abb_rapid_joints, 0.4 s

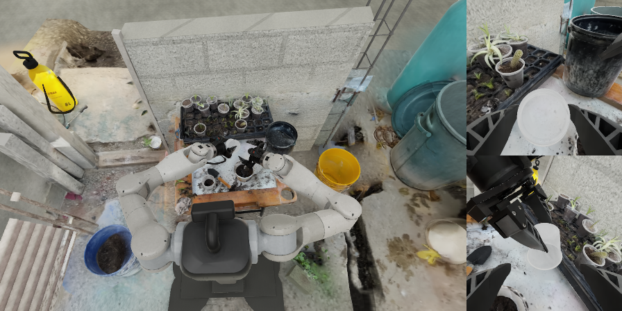R joints -50 -19 31 -111 40 14 10, 489 -149 224, 66 58 -48, 75 -54 38, 82. L joints 19 -60 1 -86 -75 21 6, 550 -83 200, 52 -67 -53, -79 -61 0, 56. Camera -151 -49 1328, 49 -3 -87, -8 -100 -1
T_ROB_R: MoveAbsJ [-50.1,-19.4,30.8,-111.0,40.1,13.9,9.7], vmax, fine, tool0;
T_ROB_R: g_MoveTo 81.9;
T_ROB_L: MoveAbsJ [19.4,-60.0,0.6,-85.6,-75.4,20.6,6.0], vmax, fine, tool0;
T_ROB_L: g_MoveTo 56.2;

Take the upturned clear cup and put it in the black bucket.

T_ROB_R: MoveAbsJ [-49.1,-23.2,30.1,-108.1,38.6,14.9,10.0], vmax, fine, tool0;
T_ROB_R: g_MoveTo 75.8;
T_ROB_L: g_MoveTo 53.3;
